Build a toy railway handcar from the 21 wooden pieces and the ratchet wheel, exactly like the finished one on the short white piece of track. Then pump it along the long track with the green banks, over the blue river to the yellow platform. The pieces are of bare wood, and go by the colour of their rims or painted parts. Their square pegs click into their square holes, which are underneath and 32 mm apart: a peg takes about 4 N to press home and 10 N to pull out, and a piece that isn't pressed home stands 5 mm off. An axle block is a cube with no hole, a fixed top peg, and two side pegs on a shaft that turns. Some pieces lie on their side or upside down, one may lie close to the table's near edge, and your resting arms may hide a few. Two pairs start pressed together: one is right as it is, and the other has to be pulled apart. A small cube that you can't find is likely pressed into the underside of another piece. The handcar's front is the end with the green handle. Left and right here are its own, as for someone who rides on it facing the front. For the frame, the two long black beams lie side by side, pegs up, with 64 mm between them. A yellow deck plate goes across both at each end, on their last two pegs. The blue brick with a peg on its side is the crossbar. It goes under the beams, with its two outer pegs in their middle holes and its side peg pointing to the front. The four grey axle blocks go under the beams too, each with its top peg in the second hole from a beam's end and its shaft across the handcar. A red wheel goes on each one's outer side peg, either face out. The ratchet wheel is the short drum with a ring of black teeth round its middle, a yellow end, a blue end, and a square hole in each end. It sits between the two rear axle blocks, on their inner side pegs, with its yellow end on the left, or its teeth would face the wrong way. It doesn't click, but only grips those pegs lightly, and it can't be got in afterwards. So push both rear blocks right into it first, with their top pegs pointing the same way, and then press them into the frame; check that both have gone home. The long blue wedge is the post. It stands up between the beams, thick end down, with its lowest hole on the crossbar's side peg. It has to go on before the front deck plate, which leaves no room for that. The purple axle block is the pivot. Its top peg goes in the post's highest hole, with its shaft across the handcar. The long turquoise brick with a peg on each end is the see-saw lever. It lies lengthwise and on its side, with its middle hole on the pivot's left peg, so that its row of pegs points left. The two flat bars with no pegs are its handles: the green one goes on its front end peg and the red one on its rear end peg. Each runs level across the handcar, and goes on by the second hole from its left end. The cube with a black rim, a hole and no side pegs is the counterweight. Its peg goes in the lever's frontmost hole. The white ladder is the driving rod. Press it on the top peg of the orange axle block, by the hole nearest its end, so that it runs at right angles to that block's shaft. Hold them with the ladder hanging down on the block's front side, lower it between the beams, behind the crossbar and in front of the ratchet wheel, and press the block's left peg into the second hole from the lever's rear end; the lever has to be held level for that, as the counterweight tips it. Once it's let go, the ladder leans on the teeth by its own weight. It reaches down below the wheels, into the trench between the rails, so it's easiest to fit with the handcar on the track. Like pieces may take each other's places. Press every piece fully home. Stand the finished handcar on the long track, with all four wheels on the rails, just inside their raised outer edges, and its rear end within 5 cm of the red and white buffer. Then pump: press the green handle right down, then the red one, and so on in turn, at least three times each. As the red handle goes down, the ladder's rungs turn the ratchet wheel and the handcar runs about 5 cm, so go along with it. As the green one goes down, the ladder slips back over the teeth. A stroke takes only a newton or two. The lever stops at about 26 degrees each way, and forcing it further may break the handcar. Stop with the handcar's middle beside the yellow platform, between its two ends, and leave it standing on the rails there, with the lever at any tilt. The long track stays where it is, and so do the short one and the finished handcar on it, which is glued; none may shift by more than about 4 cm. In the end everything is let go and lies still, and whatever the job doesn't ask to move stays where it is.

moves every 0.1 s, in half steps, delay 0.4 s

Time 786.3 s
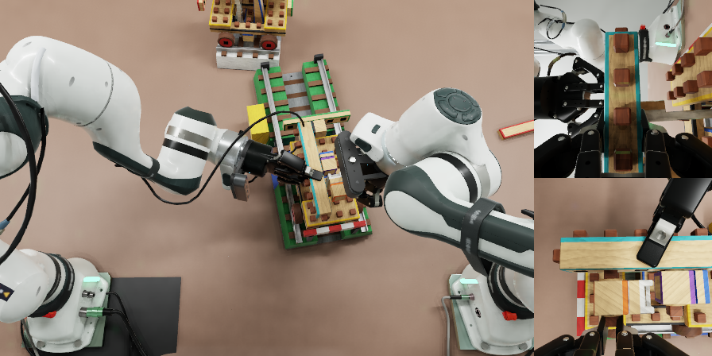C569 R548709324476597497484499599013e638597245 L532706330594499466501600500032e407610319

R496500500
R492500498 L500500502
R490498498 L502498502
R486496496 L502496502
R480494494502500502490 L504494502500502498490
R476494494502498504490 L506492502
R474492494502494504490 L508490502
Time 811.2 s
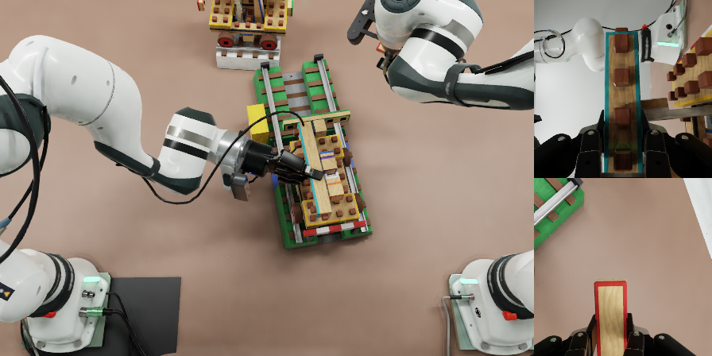C569 R580700410530588538550452572032e626595297 L532706330594498466502600499032e407610320

R430424428528500482490
R442436438526498484490
R450444446524496486490
R462462468518496488490
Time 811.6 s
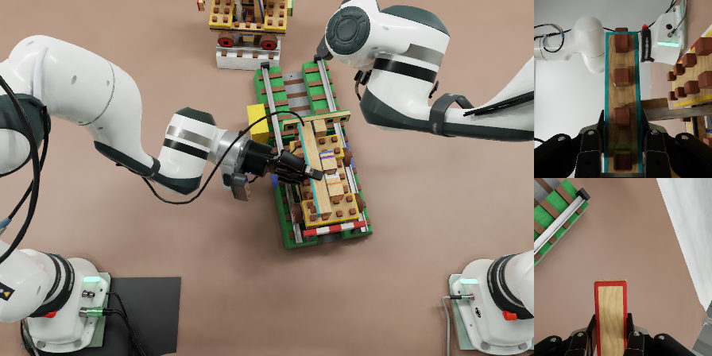C569 R567686395542577548546437562032e625593289 L532706330594498466502600499032e407610320

R464464466518494488490
R464462460520492486490
R460458448524490484490
R462466456520490488490
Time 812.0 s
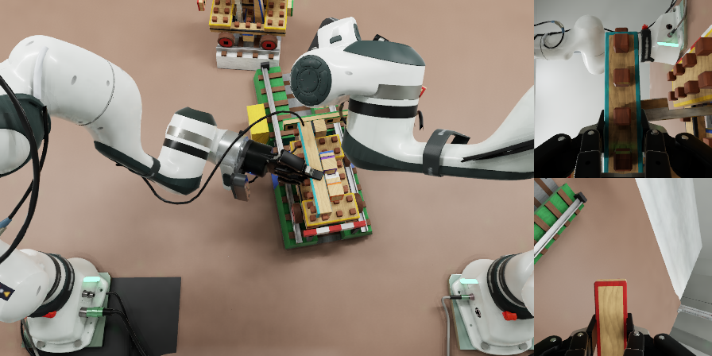C569 R560676382548567556540426554032e624593284 L532706330594498466502600499032e407610320

R464468448522488488490
R468470444524486486490
R470468436528484484490
R474478448522486488490
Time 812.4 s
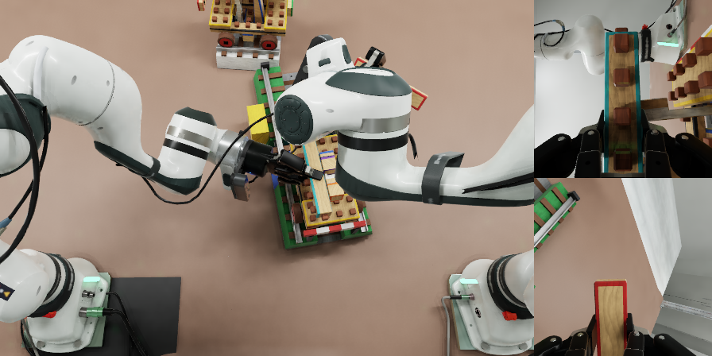C569 R557670373552558563533419548032e624593281 L532706330594498466502600499032e407610320

R474482442522484488490
R476484440524482488490
R476482430526478486490
R476488444522480488490
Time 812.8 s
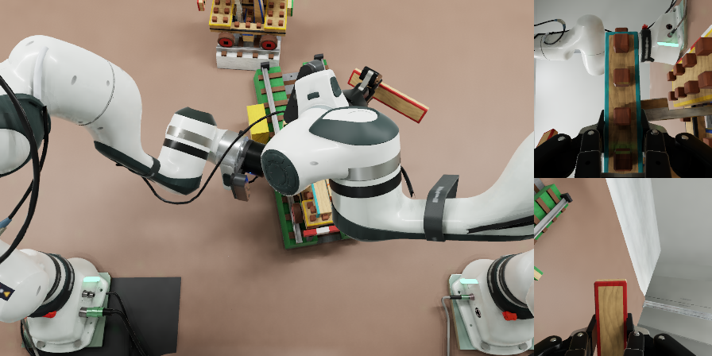C569 R554665362553547571525412540032e624593278 L532706330594498466502600499032e407610320

R476494438522480490490
R476498436522478490490
R472500426524476490490
R472502440518480492490
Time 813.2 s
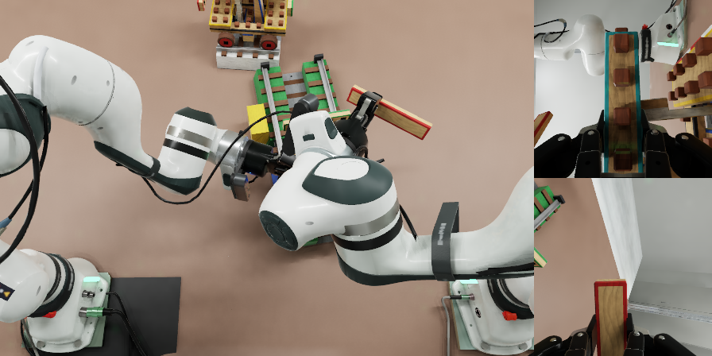C569 R553662351552535578517406531032e624592275 L532706330594498466502600499032e407610320

R470510436516478494490
R468520436514478494490
R466526428514476494490
R466526440512480494490
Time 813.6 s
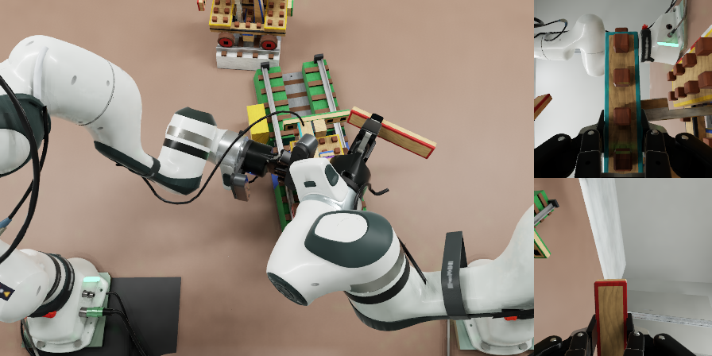C569 R552661340547524585510403522032e625592272 L532706330594498466502600499032e407610320

R460538438510478496490
R454550436506476496490
R450562430506474496490
R452558442504478496490
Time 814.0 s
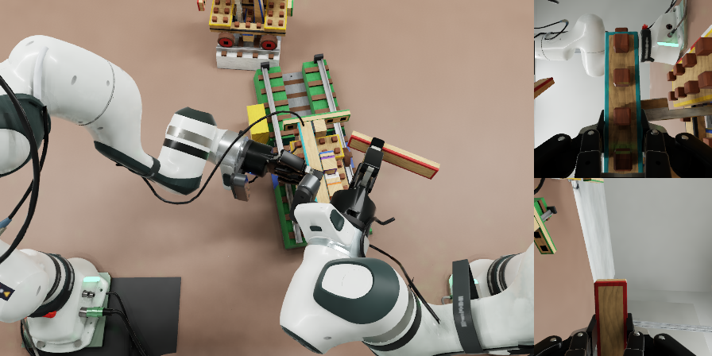C569 R551661329540515590506401514032e625593270 L532706330594498466502600499032e407610320

R450566442502474496490
R448572440500472496490
R446580434500468498490
R452570444500472498490
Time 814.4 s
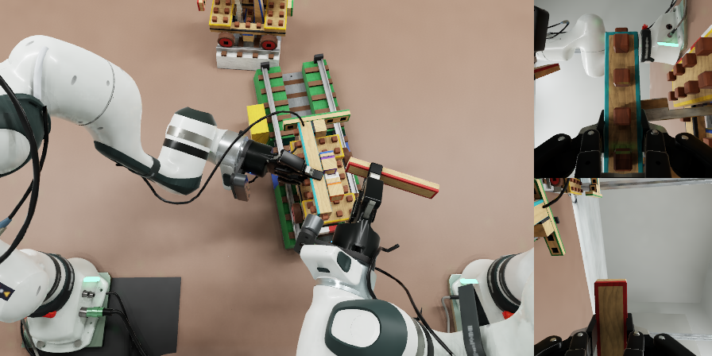C569 R550665318532510594503400509032e624593269 L532706330594498466502600499032e407610320

R452576442500468498490
R450582442500466498490
R448592438500462498490
R454582448498470496490
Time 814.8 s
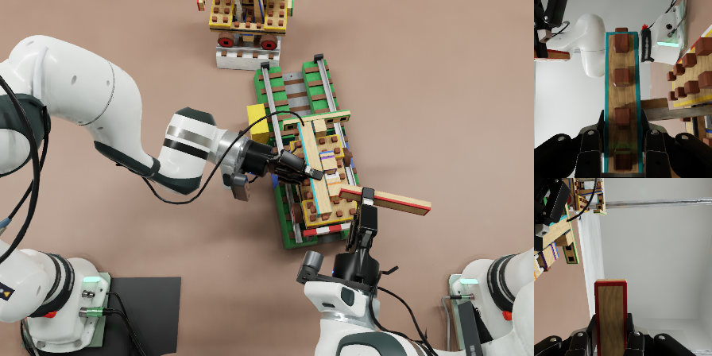C569 R547672310521507598502400507032e620594270 L532706330594498466502600499032e407610320

R452592452498470496490e424528514
R450598454498468498490e416534514
R448608454498466498490
R456594462496472498490
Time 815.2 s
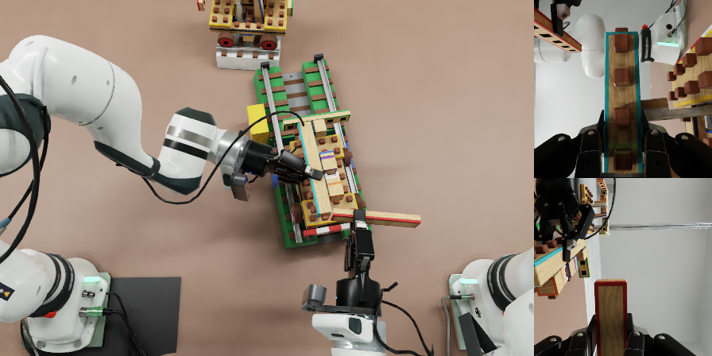C569 R544679302507504600501400504032e615595270 L532706330594498466502600499032e407610320

R460596484496480496490
R462588500498486498490
R462584510498490498490
R468580508498492498490
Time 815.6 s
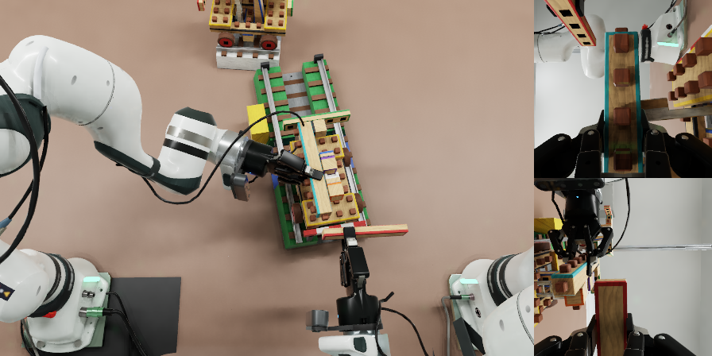C569 R540688297493501600500400501032e608598271 L532706330594498466502600499032e407610320

R472570508496494498490
R474558506496496498490
R476548506496496498490
R476542504496496498490
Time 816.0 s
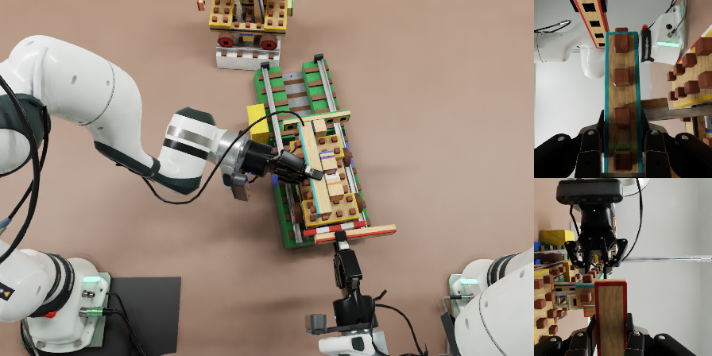C569 R537696298486499599501400499032e600601273 L532706330594498466502600499032e407610320

R476542504496496498490
R478544504494496498490
R478546506494496498490
R480544504494496498490
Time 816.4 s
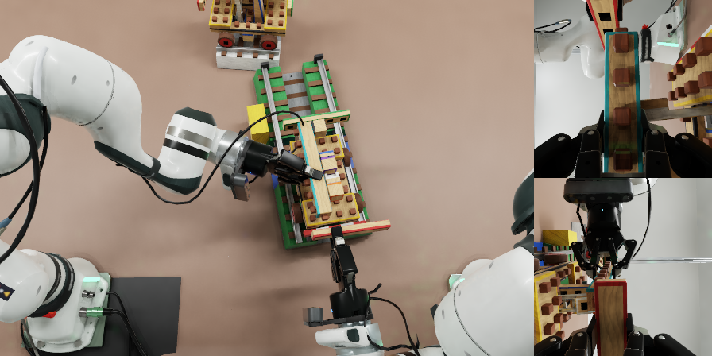C569 R536700301486498599500400498032e596604275 L532706330594498466502600499032e407610320

R480544500494496498490
R482542496494496498490
R482540492494496498490
R482538492494496498490
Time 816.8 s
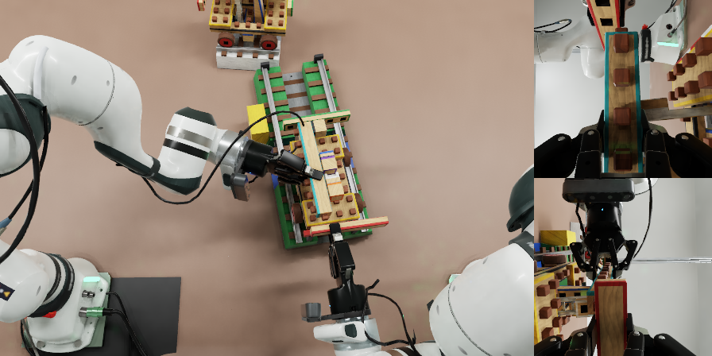C569 R536701303486497599501400497032e595604275 L532706330594498466502600499032e407610320

R482538492494496498490
R484536492494496498490
R488530494494500498490
R492518496494500498490
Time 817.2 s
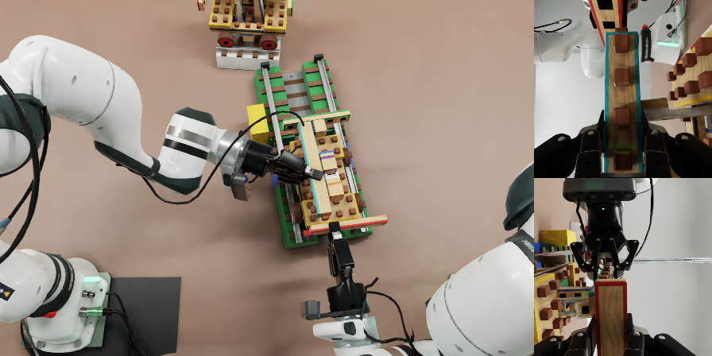C569 R536702304486497599501400497032e594605276 L532706330594498466502600499032e407610320

R494508500
R496498502
R500496500
R500496500
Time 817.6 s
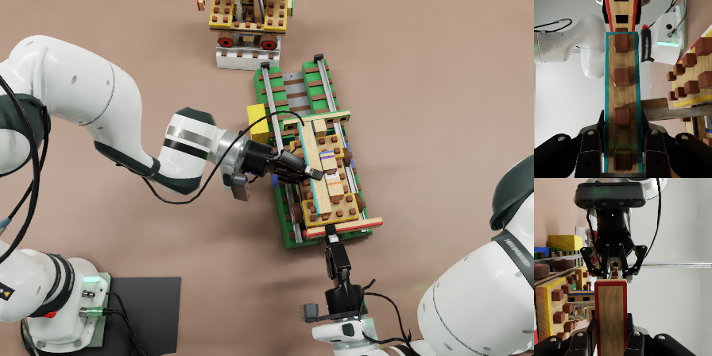C569 R534706303483498599500400498032e591607277 L532706330594498466502600499032e407610320

R502496498
R502496500
R502496500
R502494502
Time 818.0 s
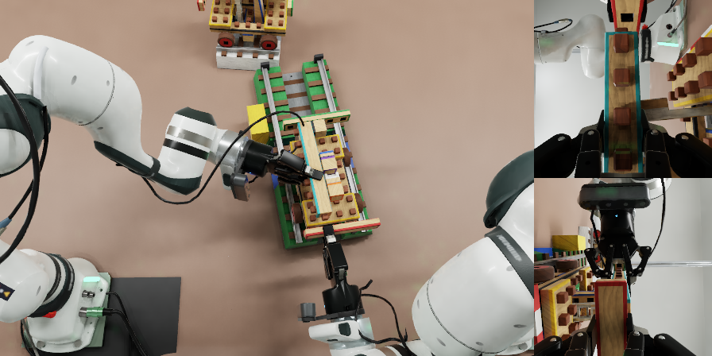C569 R533707303484500599500400500032e590608277 L532706330594498466502600499032e407610320

R502494502
R502494502
R502494502
R502492508
R502492514
R502490516
R502488518
R502488518
R500488514
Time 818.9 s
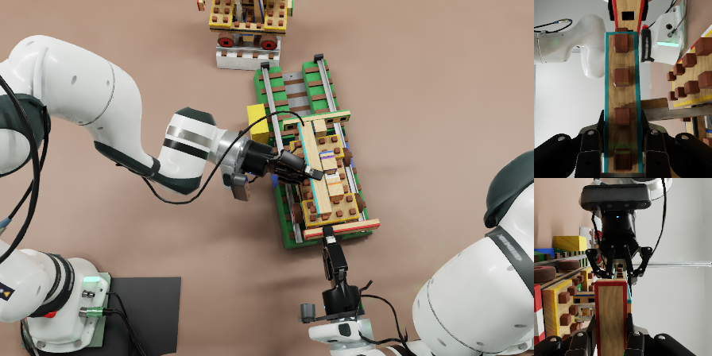C569 R533707303484500599500400500032e590608278 L532706330594498466502600499032e407610320

R500490512
R500490508
R500492506
R500492504
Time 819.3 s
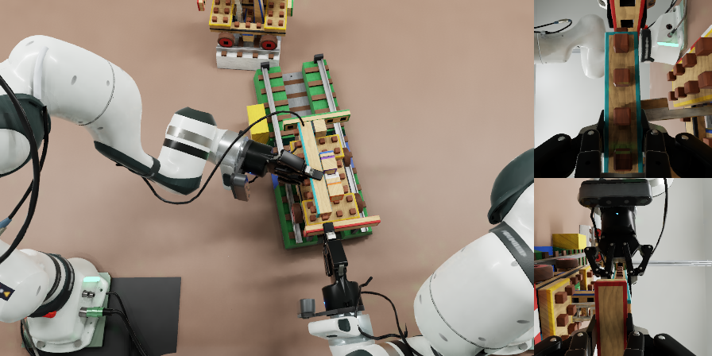C569 R534707305485501599500400501032e591607278 L532706330594498466502600499032e407610320

R498492504
R498492504
R500494504
R500494504
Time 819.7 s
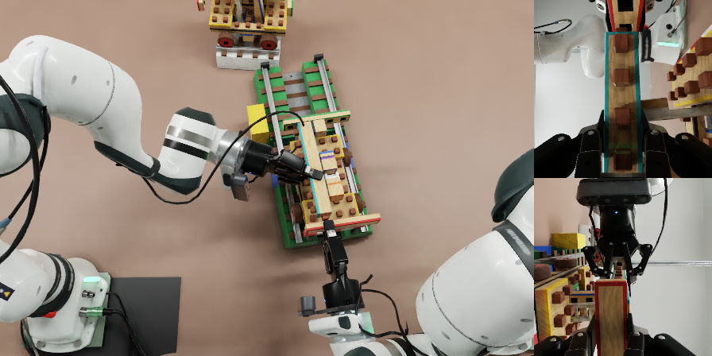C569 R534706306485501599500400501032e592606278 L532706330594498466502600499032e407610320

R500498502
hold
hold
hold
hold
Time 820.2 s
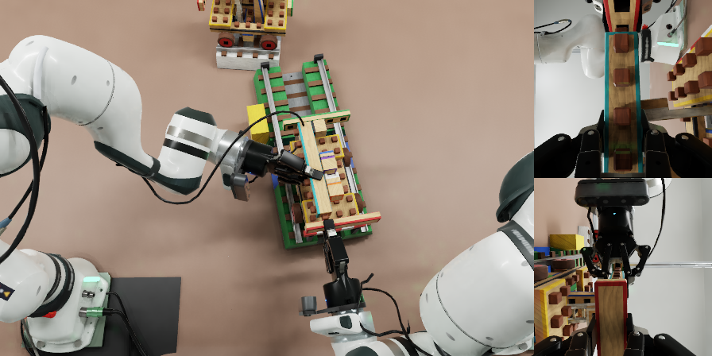C569 R534705306484500599499400500032e593606278 L532706330594498466502600499032e407610320

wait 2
R498502498
hold
R498504500
R496504500
R496504502
R496504500
R498504500
R498504500
R498504500
R498504500
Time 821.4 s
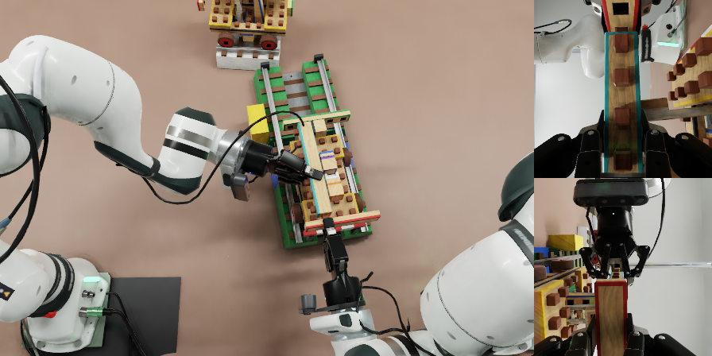C569 R533705307484500599500400500032e593605278 L532706330594498466502600499032e407610320

R498504500
R498504498
R500504498
R500504498
R500504498
R500504498
R500504498
R500504498
R500504498
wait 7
